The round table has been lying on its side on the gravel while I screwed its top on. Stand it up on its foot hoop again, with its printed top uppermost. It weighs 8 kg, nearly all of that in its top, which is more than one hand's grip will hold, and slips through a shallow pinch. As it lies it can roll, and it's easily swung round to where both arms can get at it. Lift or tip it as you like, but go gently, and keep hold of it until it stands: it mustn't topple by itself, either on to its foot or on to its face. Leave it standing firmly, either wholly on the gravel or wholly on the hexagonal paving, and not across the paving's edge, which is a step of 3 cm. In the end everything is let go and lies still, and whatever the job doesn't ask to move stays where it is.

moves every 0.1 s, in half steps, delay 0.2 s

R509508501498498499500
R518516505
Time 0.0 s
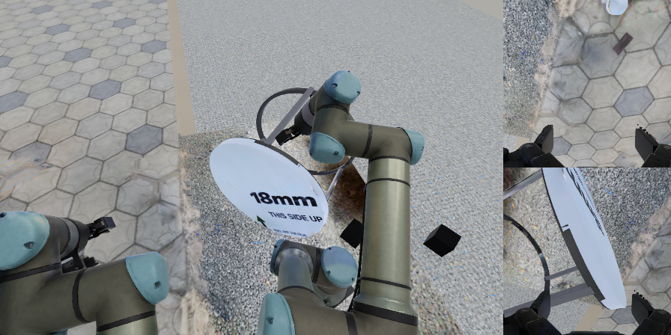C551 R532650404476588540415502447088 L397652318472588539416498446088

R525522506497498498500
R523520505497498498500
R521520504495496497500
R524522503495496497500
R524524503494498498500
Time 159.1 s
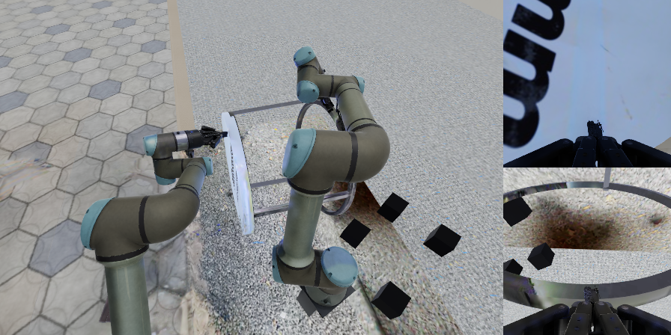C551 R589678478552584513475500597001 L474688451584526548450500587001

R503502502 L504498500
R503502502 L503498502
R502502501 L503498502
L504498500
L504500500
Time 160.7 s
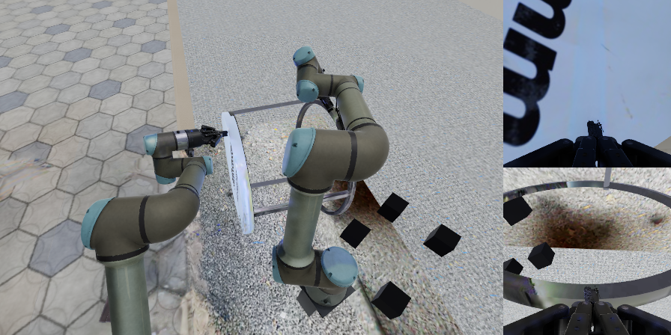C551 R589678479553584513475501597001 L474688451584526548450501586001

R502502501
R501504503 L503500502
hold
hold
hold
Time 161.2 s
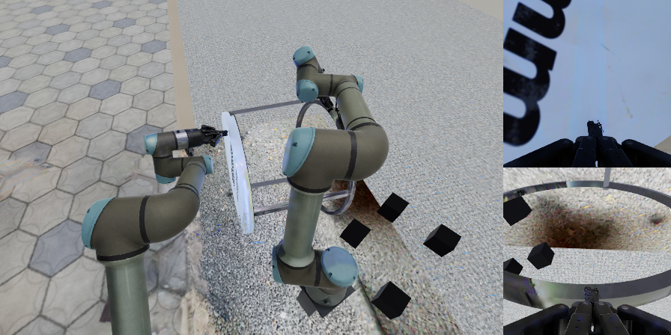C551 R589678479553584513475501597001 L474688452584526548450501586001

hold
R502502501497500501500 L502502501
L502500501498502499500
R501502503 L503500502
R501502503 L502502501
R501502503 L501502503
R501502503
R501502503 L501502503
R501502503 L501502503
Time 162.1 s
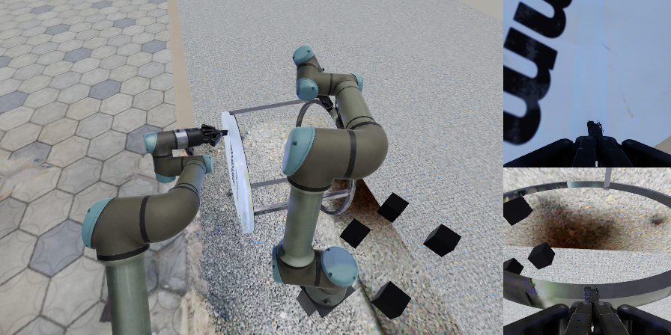C551 R589679480553584512475502597001 L474688452584526547450502587001

hold
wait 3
R501502503498500499500 L501502503
R500502504 L501502503
R501504506 L501502506
R500504504 L502502504498500499500
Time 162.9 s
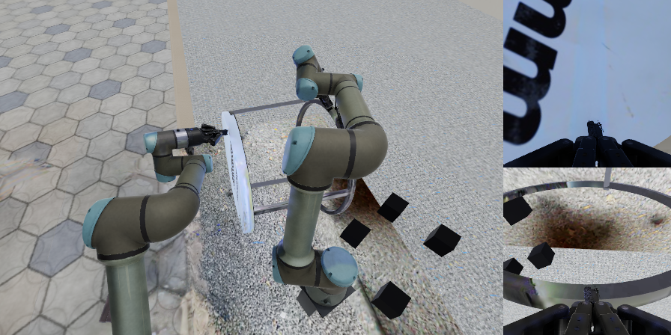C551 R588679480553584511475503597001 L473688453584526547451502587001

R501504506 L501502506
R501502503 L502502504
R501502503
hold
hold
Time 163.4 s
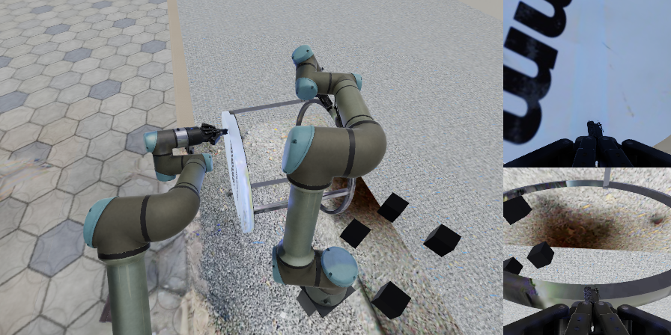C551 R588679481553584511475503597001 L473688454584526547450503587001

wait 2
R501502503498500499500 L502502501
R501502503 L501502503
R501502506 L502502504498500499500
R500502504 L502502504
R501502506497502501500 L502502504
R501502506 L502500504
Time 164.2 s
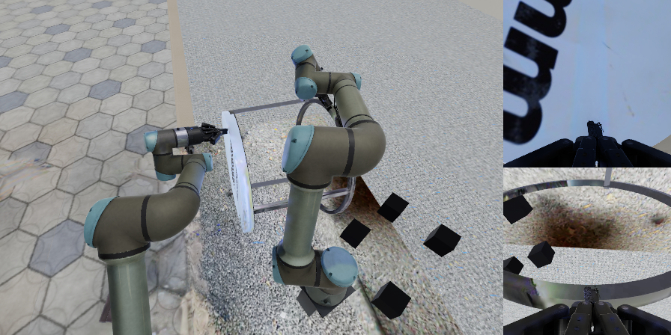C551 R588679482554584511475504597001 L473688455584526547450503587001

R501502503
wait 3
R502502501 L502502501
R501502503 L502502504497500501500
R501504503 L502500504
R501504506 L502500504
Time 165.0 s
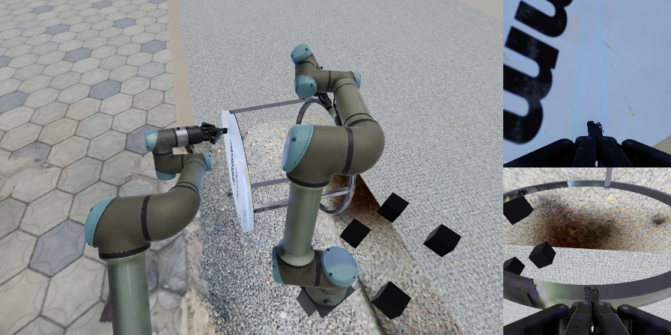C551 R588679483553584510475504597001 L473688455584526547450504587001

R501504506 L502500504
R501504506 L501498506
R501504503
R502504501
R503504499
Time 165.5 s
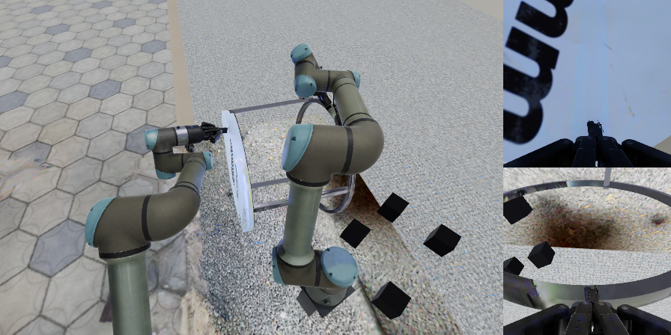C551 R588679484553584510475504597001 L473688456584527547450505586001

R503504499
R503504499
R503504499
R503504499
R503504499
R503504499 L504500500
R503504499 L506500499
R503504499 L506498499
R503504499 L506498499
R503504499 L506498499
R503504499 L506498499
R503504499 L506498499
R503504499 L506498499
R503504499 L506498499
R503504499 L506498499
R503504499 L506498499
R503504499 L506498499
R504504500 L506498499
R504504500 L506496499
R504506500 L507496497
R504506500 L507494497
R504506500 L507494497
R504506500 L507494497
R504506500 L507494497
R504506500 L507494497
R504506500 L507494497
R504506500 L507494497
R504506500 L507494497
R504506500 L507494497
R504506500 L508494498
R504506500 L508494498
R504506500 L510492499
R504506500 L510492499
R506506499 L513490499
R506506499 L513490499
R506506499 L513488499
R506506499 L513488499
R507506500 L514488500
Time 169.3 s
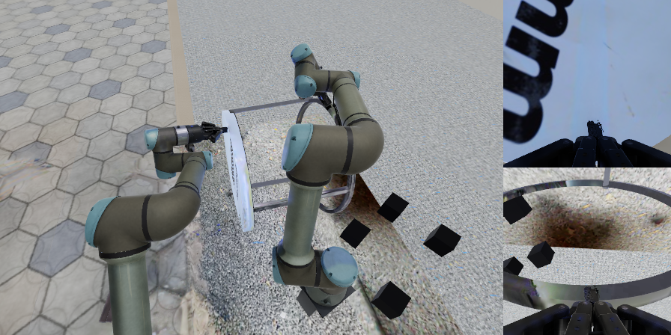C551 R588679484554584510475504597000 L474687456584527548449505586001

R507506500 L514488500
R509506501497500501500 L514488500
R509506501 L515486498
R511506502 L517486499
R509506501 L517486499500502500500
R511506502498500503500 L517486499
R511506502 L517484499501502503500
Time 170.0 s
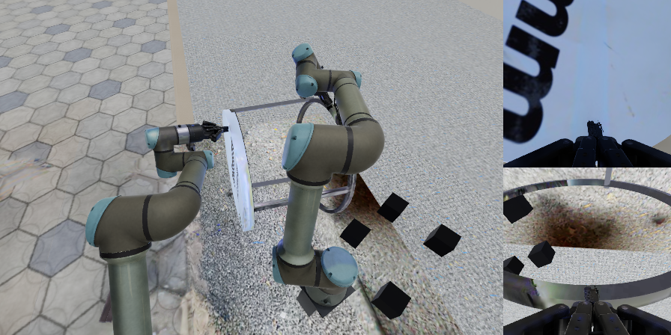C551 R589679484553584510475505597000 L475686457584527547449505586001

R511506502 L517484499
R511506502 L516484501
R511506502 L517484499
R512506503 L519484500
R512506503499500502500 L519484500502502501500
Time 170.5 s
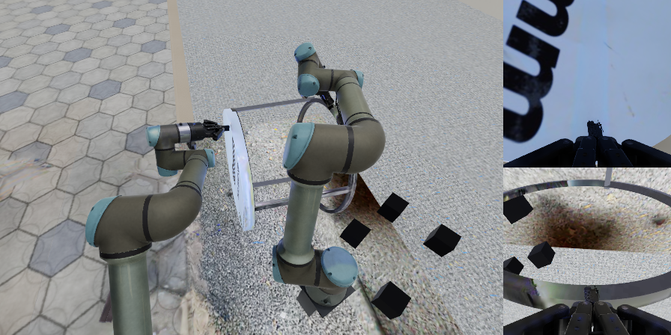C551 R591679484552585509475505597000 L476685457583529547450505586001

R512506503 L517484499
R511506502498500503500 L517486499
R511506502 L516486501501502503500
R511506502 L516484501
R513506501 L519484500
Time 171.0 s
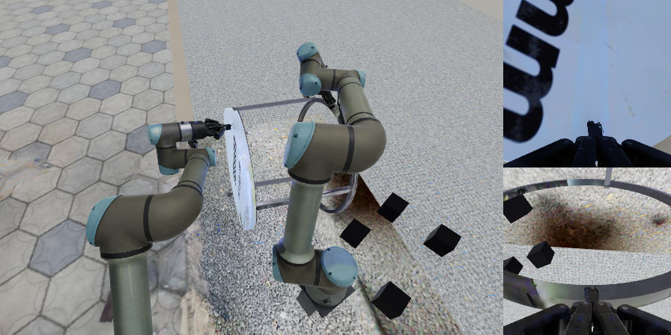C551 R592679485551585509475505597000 L477684457583529547450505586001

R512506503 L517484499
R519508503499502502500 L523480501
R500500500500500500500 L500500500500500500500
R500500500 L500500500500500500500
R498504499 L493496496
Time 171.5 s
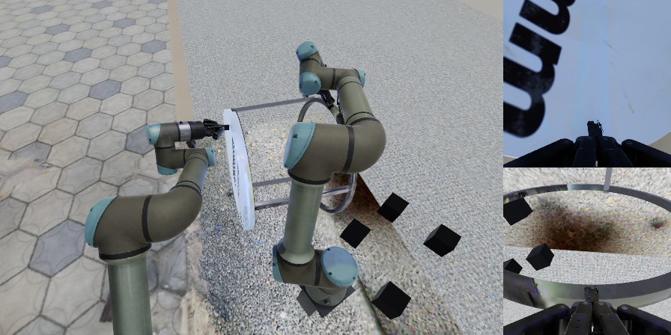C551 R590679484550586509473505596001 L475686458582531548449505586001

L490500496
R495500497 L492500497
L492504497
L498504499
L498504499
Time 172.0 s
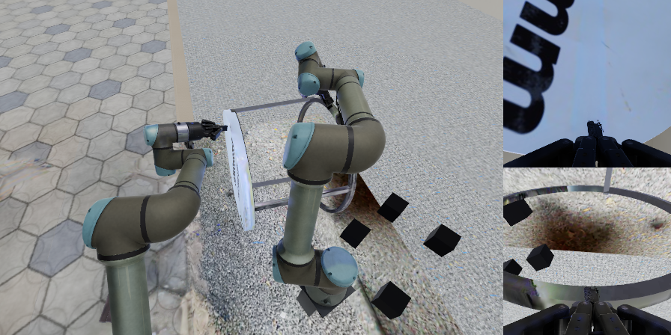C551 R589679484550586509474505596001 L473686457582531548448505586001

hold
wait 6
L499502497499502502500
L500504496500504504500
L503504492497506508500
L504498490499508509500
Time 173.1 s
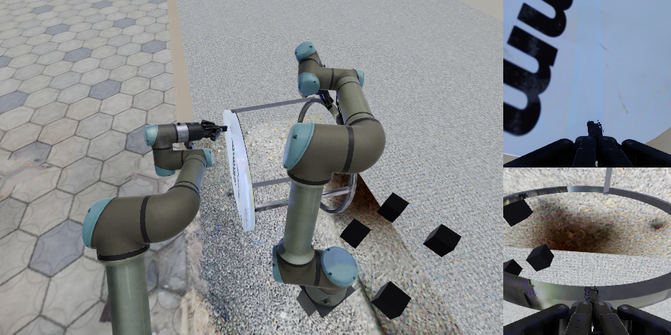C551 R589679484550586509474505596001 L473687457582533546449505586001

L504500490499508509500
L503498495501506506500
L503496495500504504500
L503498495500504504500
L504496493500506507500
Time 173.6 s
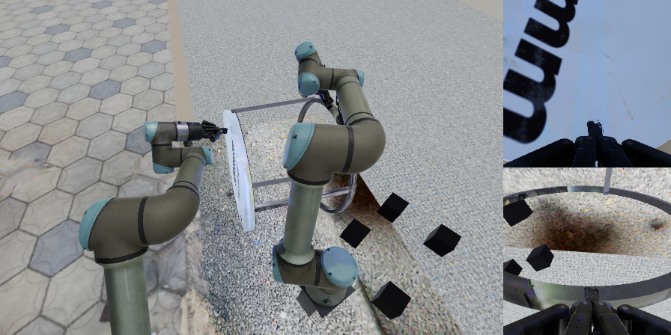C551 R589679484550586509474505596001 L473688455583537543453504588001

L503498495500506507500
L503498495498506506500
L504496498
L505494496500504504500
L505494496501504506500
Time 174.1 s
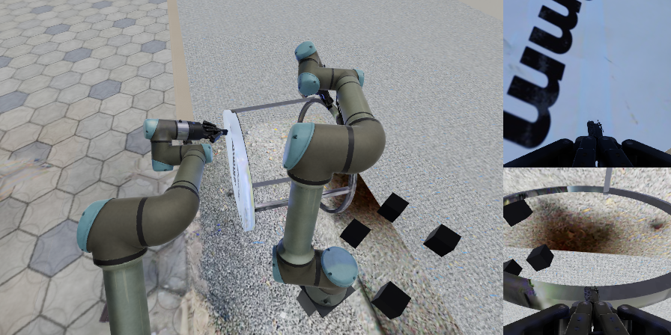C551 R589679484550586509474505596001 L474689454582541539456503590001

L503496495501504506500
L502496497501504506500
L503496495500504504500
L503494495500504504500
L505494496500504504500
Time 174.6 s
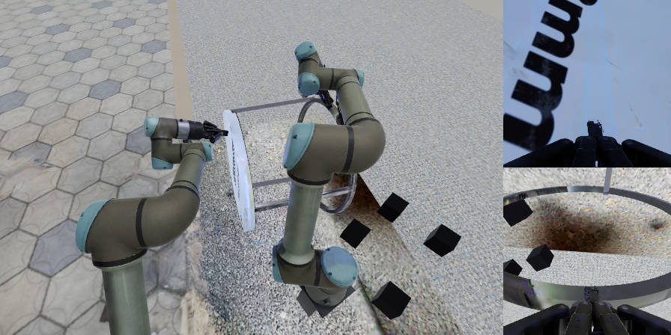C551 R589679484550586509474505596001 L474690453582545536459501591001

L502494497501506506500
L504494498
L501492498
L502492501
L502494501
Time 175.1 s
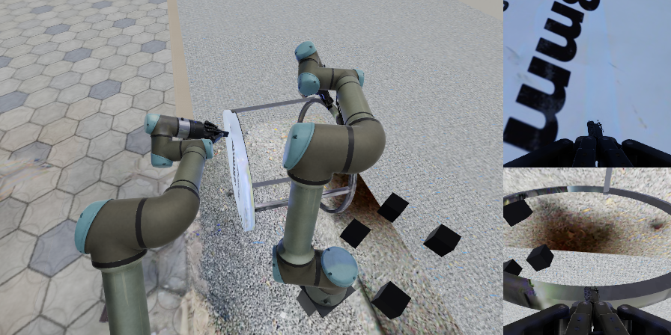C551 R589679484550586509474505596001 L474690452582547534462500592001

L502494501
L502494501
L502494501
L502494501
L501496498
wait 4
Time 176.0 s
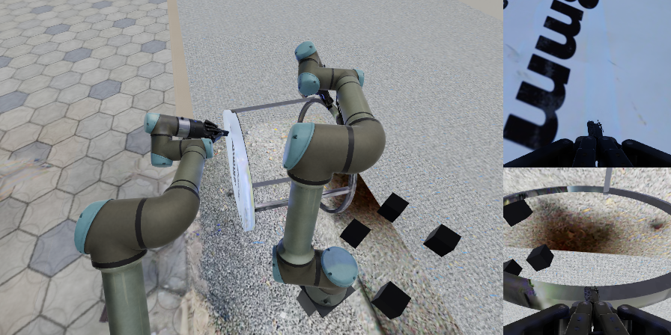C551 R589679484550586509474505596001 L474690452582547534462500592001

L503500499
R502502501 L504500500
L504500500
L503500502
R501504498 L503500502
R501504498
L503500502
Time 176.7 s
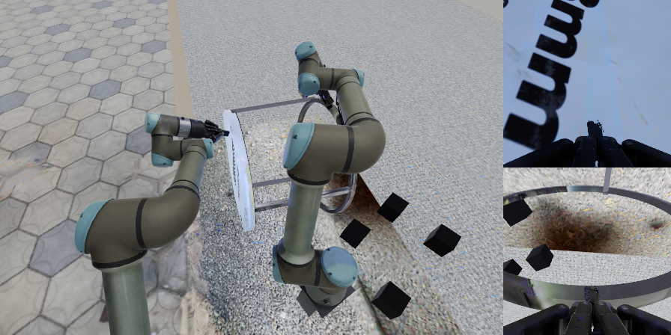C551 R589679484550586510474505596001 L475689452582547534462500592001

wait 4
R502502501
R502502501 L502502501
R502504501 L503502499
R503504499
R503504499
